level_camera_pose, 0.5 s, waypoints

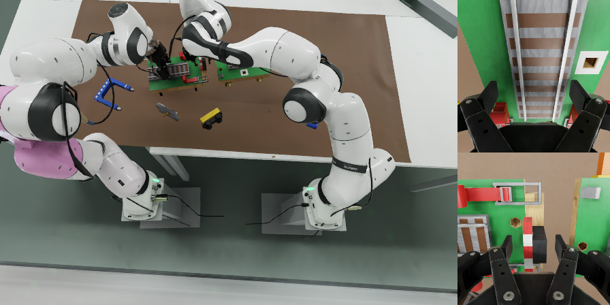R -104 933 701, 0 100 0, 99 0 16, 58. L -242 947 667, 26 96 3, -16 1 99, 86. Camera 1042, 1 95 30, 100 -1 0
R474733425500600500599500516058 L439737417526596503484501599086

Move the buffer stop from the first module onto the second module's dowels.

R475735425500600500599500516058 L439739419525597505484499599086
